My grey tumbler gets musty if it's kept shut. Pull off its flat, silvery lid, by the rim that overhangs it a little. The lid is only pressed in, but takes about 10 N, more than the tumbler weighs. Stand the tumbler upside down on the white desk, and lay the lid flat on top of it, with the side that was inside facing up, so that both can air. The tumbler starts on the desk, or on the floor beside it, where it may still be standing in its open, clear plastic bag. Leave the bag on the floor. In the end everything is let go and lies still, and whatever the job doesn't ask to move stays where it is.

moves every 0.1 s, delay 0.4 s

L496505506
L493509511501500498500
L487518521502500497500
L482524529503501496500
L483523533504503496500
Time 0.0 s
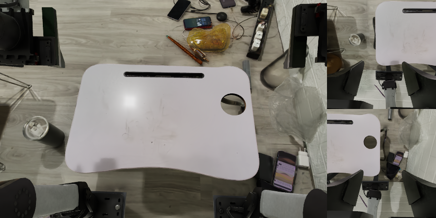C567 R569597315503586551600498497087 L433600321501588548600501495087

L482523534506504495500
L481523534507505495500
L478525534508505495500
L485517528507505496500
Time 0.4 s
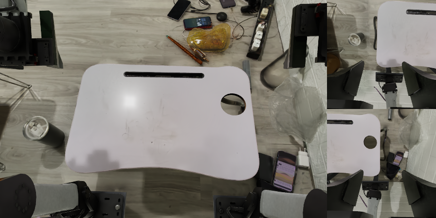C567 R569597315503586551600498497087 L429604324501588547600500498087

L484517526508505496500
L482519525509505496500
L476526526508504496500
L483520522507504497500
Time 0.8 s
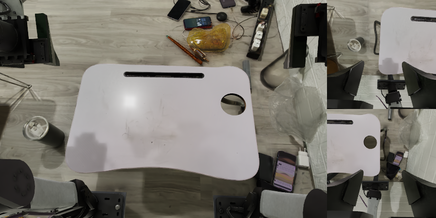C567 R569597315503586551600498497087 L422614331505588548600495499087

L482520521508505497500
L480520519509505497500
L474526519509504496500
L481521517508504497500
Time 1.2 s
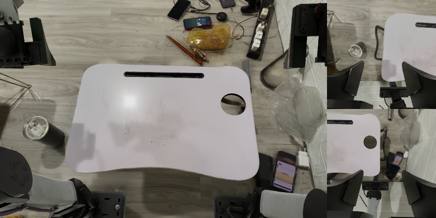C567 R569597315503586551600498497087 L414622337508586551600491499087

L482522515509505497500
L480522514510506498500
L473527513511505497500
L479522512509504498500
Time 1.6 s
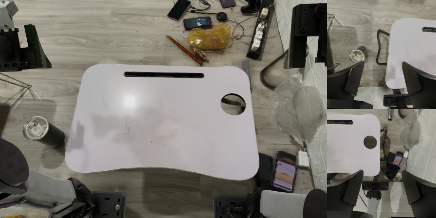C567 R569597315503586551600498497087 L407630340510583555599488499087

L480522510509505498500
L480521509511505499500
L474527506512504498500
L480522504509504498500
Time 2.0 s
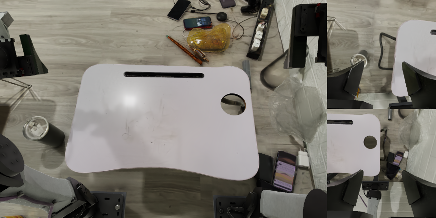C567 R569597315503586551600498497087 L399639341512580558599486499087

L481522504510505499500
L481521503512505500500
L477528498513504500500
L482522499511504499500
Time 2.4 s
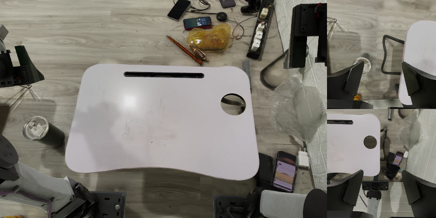C567 R569597315503586551600498497087 L392647340513577563599484499087

L483521498512504500500
L483520497514505501500
L480526492514504501500
L484520495511504501500
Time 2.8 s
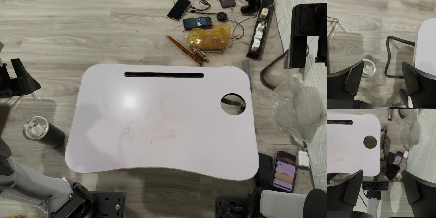C567 R569597315503586551600498497087 L385656338514573567598483499087

L487519493512504502500
L488518491515505503500
L487525484516504503500
L488519488513503502500
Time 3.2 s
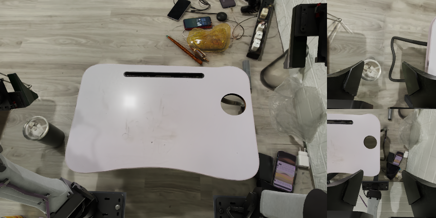C567 R569597315503586551600498497087 L379665333513567573598482499087

L491516488514504504500
L492513486516504506500
L494520479517503505500
L495515484513503504500
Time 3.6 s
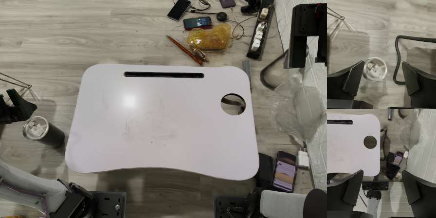C567 R569597315503586551600498497087 L375673327512562578598483499087

L497512484515503506500
L499509482517503509500
L503515474518503508500
L504521472517501508500
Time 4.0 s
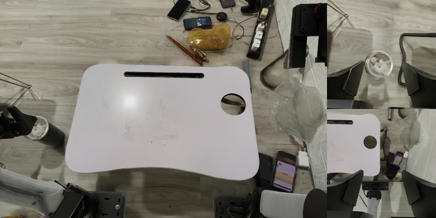C567 R569597315503586551600498497087 L372680319508554583599485500087

L504522477517502510500
L505515486516504510500
L502519495513505510500
L500522501511505509500
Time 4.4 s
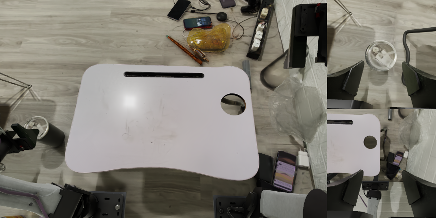C567 R569597315503586551600498497087 L372687310504546589599488502087

L501524503509505507500
L499522503507504506500
L493515504507503507500
L492512504506503507500
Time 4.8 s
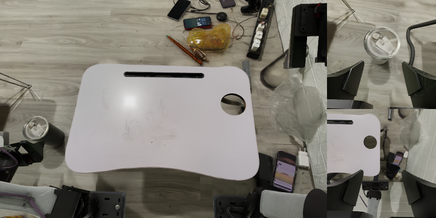C567 R569597315503586551600498497087 L373695304500538592600492503087

L495510504506503505500
L497508503506503503500
L497505503506503503500
L498504503505503502500
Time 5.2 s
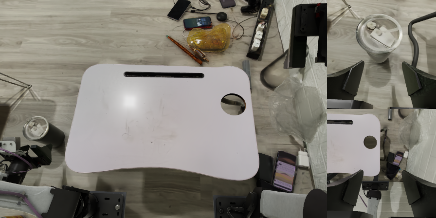C567 R569597315503586551600498497087 L375706304501536593600494502087

L499503503505503502500
L500505503505503502500
L501506503505503501500
L502505502505503501500
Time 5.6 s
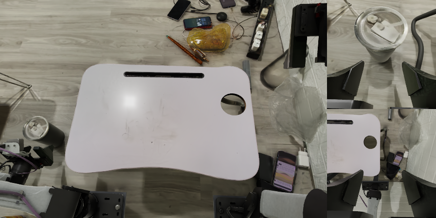C567 R569597315503586551600498497087 L374711304500535594600496501087

L501501503505503501500
L501498503505503502500
L501497503505503501500
L502497502505503501500
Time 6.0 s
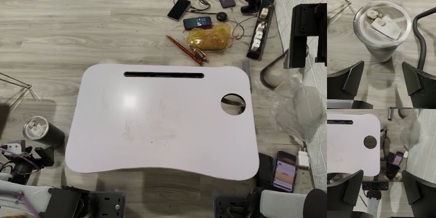C567 R569597315503586551600498497087 L374713304500535594600497501087

L502497502505503500500
L502498502504502500500
L502498501
L501499501
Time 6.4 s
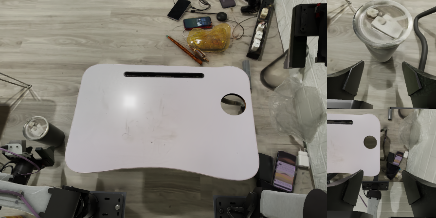C567 R569597315503586551600498497087 L373714304500535594600497501087

hold
hold
hold
hold
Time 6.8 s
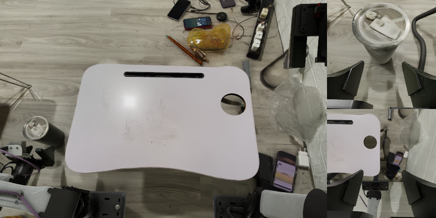C567 R569597315503586551600498497087 L374713305502531595600498499087

L499503502
L499504504
L498509509
L498512514
L497514518
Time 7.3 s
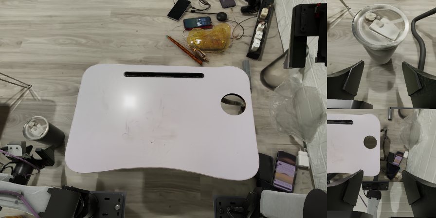C567 R569597315503586551600498497087 L374713305502531595600498499087

L497513520
L495510518498498499500
L494507516497497499500
L494505514497496499500
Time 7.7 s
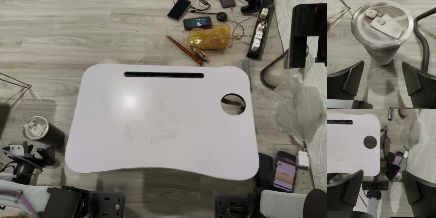C567 R569597315503586551600498497087 L373716307502529596600499498087

L495505514497496499500
L496505513497496499500
L496504512497496499500
L495503510497496499500
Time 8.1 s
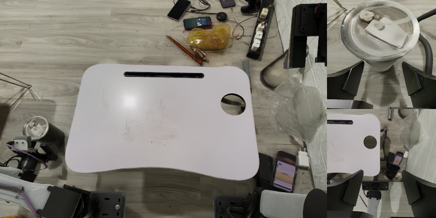C567 R569597315503586551600498497087 L373718312504529596600499496087

L495503510497496499500
L496504510497496499500
L497505508498497499500
L497504507498497499500
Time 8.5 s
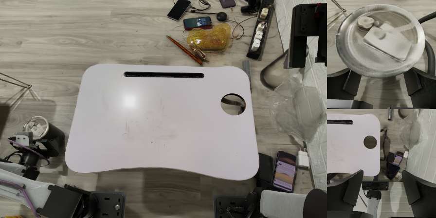C567 R569597315503586551600498497087 L373719316504529596600499496087

L497504506498497499500
L497502505497497499500
L497502504497497499500
L497503503497496499500
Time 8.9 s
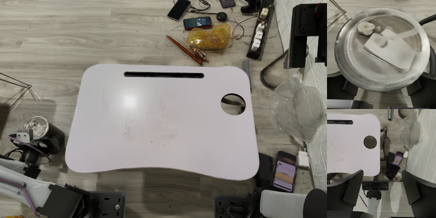C567 R569597315503586551600498497087 L373720318504529595600499496087

L497502503498496499500
L497502503498497499460
L498502502498497500460
L498502501498498500460
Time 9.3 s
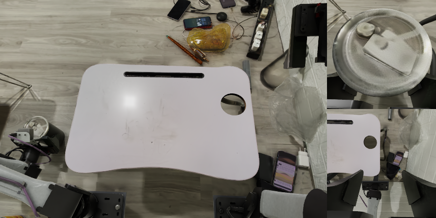C567 R569597315503586551600498497087 L373720319504529595600499496087

L498502500498498500460
L499502499499499500460
L499502499
L499502499
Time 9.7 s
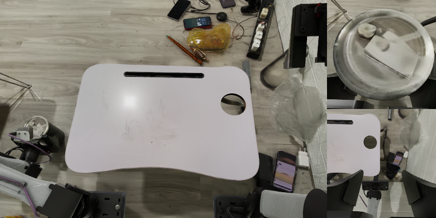C567 R569597315503586551600498497087 L373720319502530595600498498085

L499502499
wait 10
L500498499
L500495499
L500482499
L500470499
L498449500
L498430503
L496410509506505504490
L493423513509506507490
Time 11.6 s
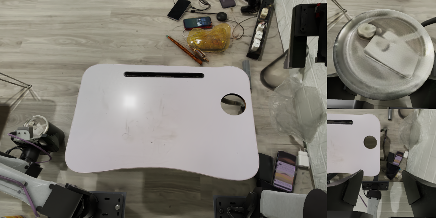C567 R569597315503586551600498497087 L373720319501532595600497500085

L498422513509507506490
L508424510508508503490
L515414509507509501490
L510426512509509503490
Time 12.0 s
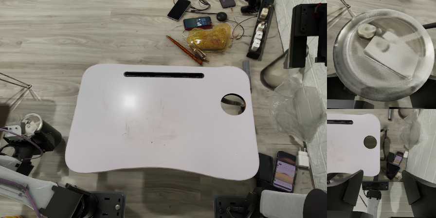C567 R569597315503586551600498497087 L374710316498539592600492506085

L510424513509509504490
L518426511508510501490
L526416513507512500490
L521427513509511503490
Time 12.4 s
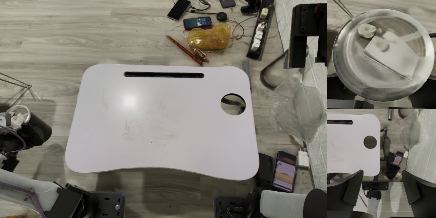C567 R569597315503586551600498497087 L371690318496539592600496506085

L523427514509512503490
L532431516509514501490
L541422520509517502490
L531428520511516505490
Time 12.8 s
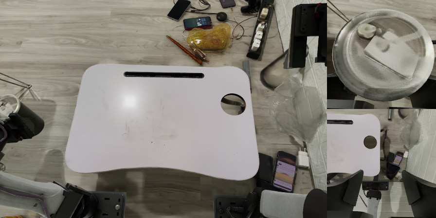C567 R569597315503586551600498497087 L374673319499539592600496503085

L532437519512516505490
L536449516511516504490
L544450516511518503490
L550449519513520505490
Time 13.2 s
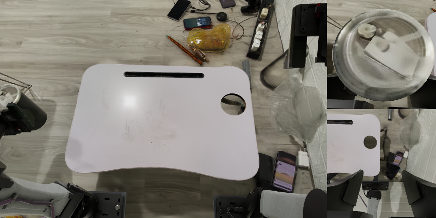C567 R569597315503586551600498497087 L382661322507541591600493496085

L551452517513521505490
L553457516513521504490
L541464511512517503490
L542467509513517503490
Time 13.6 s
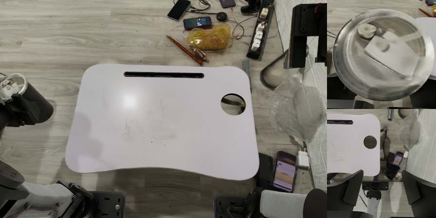C567 R569597315503586551600498497087 L392655326516541590599491487085

L546469508513517502490
L554468509513519502490
L544467509513517502490
L541467507513516501490
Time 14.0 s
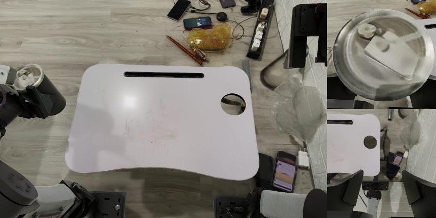C567 R569597315503586551600498497087 L403651329526541587596492475085

L544469506513516500490
L552471506512518500490
L544470506513516499490
L541469506513515499490
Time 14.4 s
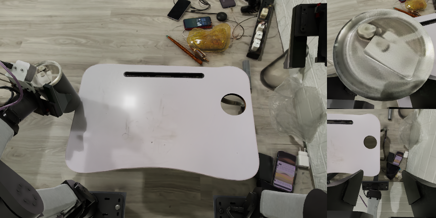C567 R569597315503586551600498497087 L415651331537541584593493463085

L542469506514515499490
L550468507514517500490
L541466507515515499490
L538465507516514499490
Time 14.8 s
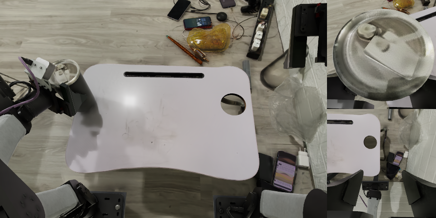C567 R569597315503586551600498497087 L428651332547542578587492452085

L540465508517514499490
L548465508517517499490
L540464507517515498490
L538464507517514497490
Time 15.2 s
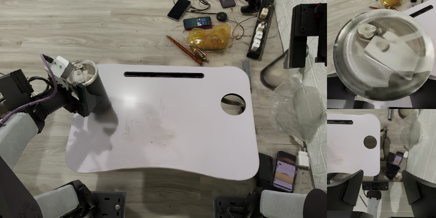C567 R569597315503586551600498497087 L440652332556543571581489442085

L540465506517514497490
L549466506516517497490
L540466505516515496490
L539467505515514495490
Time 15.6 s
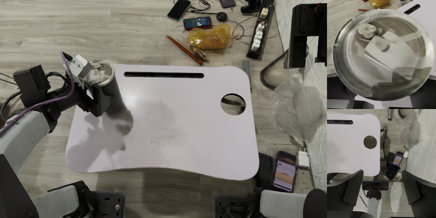C567 R569597315503586551600498497087 L451653332563543564574490434085

L541468506515514494490
L550469506515517494490
L541469506514515493490
L539468507514514493490
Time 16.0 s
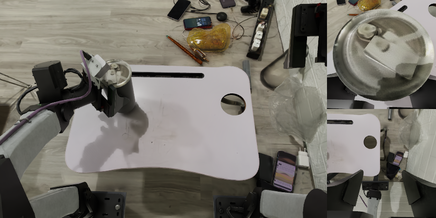C567 R569597315503586551600498497087 L463652331570543557566491426085

L542466509515514493490
L550467508515516493490
L542467507513514492490
L540472506512513492490
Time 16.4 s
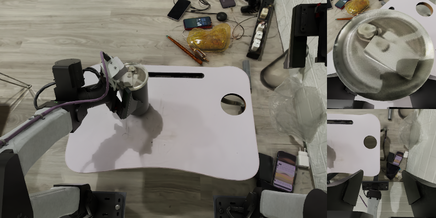C567 R569597315503586551600498497087 L474654330576543548557490419085

L539475506511513492490
L543478504511514492490
L537479502509513492490
L530483500508511492490
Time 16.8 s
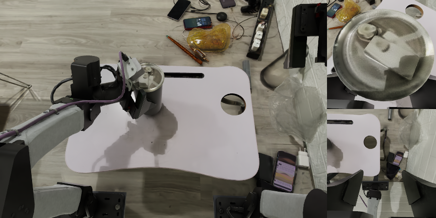C567 R569597315503586551600498497087 L484654329581542541548492413085

L525486500506509493490
L523489498505509493490
L521491497504508494490
L518492496503507494490
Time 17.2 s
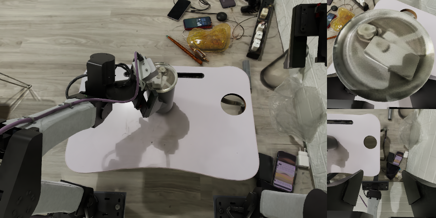C567 R569597315503586551600498497087 L494654330585539535540496408085

L514492495502506495490
L511494495501505495490
L509497494501505496490
L508500494501505496490
